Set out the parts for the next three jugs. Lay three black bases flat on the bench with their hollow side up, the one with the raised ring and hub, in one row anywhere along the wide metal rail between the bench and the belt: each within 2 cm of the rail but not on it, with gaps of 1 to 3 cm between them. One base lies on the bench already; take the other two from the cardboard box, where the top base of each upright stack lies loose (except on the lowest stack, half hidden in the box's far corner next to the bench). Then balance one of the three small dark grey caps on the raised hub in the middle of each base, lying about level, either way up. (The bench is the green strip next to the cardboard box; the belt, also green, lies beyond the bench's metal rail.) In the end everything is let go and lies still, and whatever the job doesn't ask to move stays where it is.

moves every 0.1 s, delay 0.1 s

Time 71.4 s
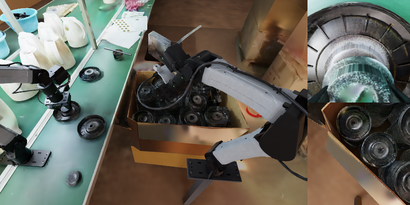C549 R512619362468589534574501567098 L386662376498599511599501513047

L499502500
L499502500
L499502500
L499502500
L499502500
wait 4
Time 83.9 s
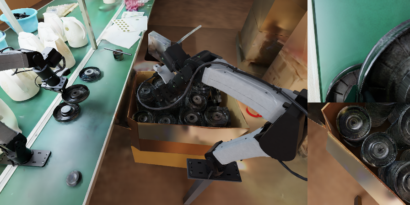C549 R512619362468589534574501567098 L381649397501598521599502488003

L491494532504502498498
L489496536504502498498
L485500544504501498498
L490498532503501498498
L496504528504501499498
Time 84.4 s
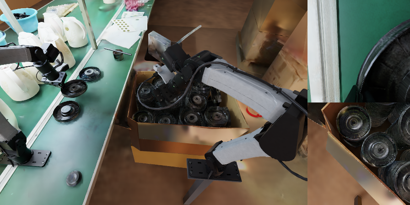C549 R512619362468589534574501567098 L375653408501598521599502489003

L500508528505501500498
L500512528505500500498
L498511524504499500498
L497508518504499500498
L497506513503500500498
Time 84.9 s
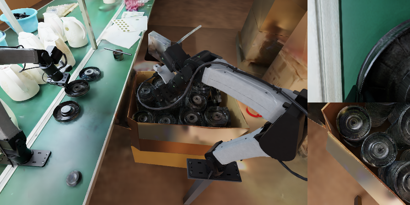C549 R512619362468589534574501567098 L375659415501597524599502488003

L498506508501500499498
L498508504
L498509503
L499509502
L499510500498501499498
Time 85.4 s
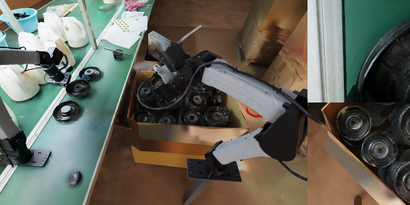C549 R512619362468589534574501567098 L374662417501597526599502488003

L499510500
L499507500
L500504501
L500502501
L500502501
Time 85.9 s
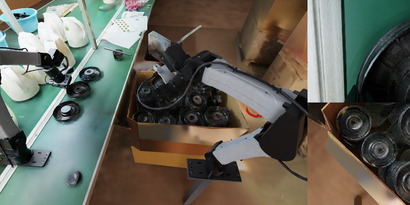C549 R512619362468589534574501567098 L374665417501597524599502487003

L500502501
L500502501
hold
hold
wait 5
L500503500
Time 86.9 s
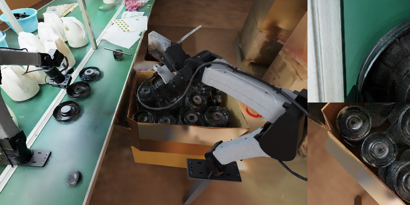C549 R512619362468589534574501567098 L374665417502597524599501487003

L500507500
L500507499500500499522
L500505497499500500522
L499502497499500500514
L500502497
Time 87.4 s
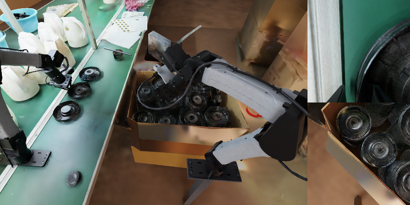C549 R512619362468589534574501567098 L374666418503597525599500487024

L500502497
L500502497
L500478497
L500454497
L506439490502501500540
L514428488508502499540
L518441476508503499540
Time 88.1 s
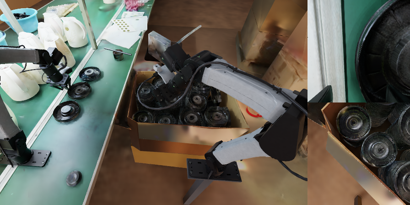C549 R512619362468589534574501567098 L373659411502599516599500487054

L522458472507503499522
L521475465504502500510
L513488470
L512491470
L513492466501499501500
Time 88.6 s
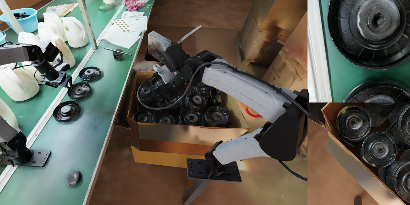C549 R512619362468589534574501567098 L381648401505598521598499482084

L516491458501500501500
L511490471
L509491471501498501500
L510494466
L514494458500499502500
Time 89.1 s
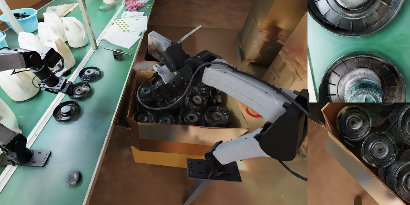C549 R512619362468589534574501567098 L386647388505598519598499479085

L509492471
L508493472502498501500
L509495467
L512495459501499502500
L507494472502498501500
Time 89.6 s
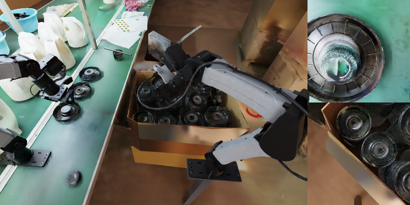C549 R512619362468589534574501567098 L392647373505598517597499476085

L506495473502497501500
L508496468501497502500
L511496460
L506496474502496501500
L505496474502496501500
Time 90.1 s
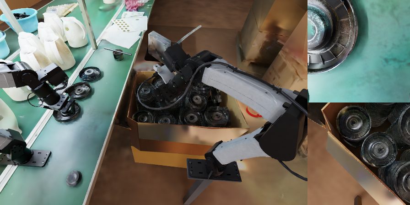C549 R512619362468589534574501567098 L398646360505599516596499472085

L507497469502497501500
L510496461
L505496474502496500500
L504496475502494501500
L506497470502496501500
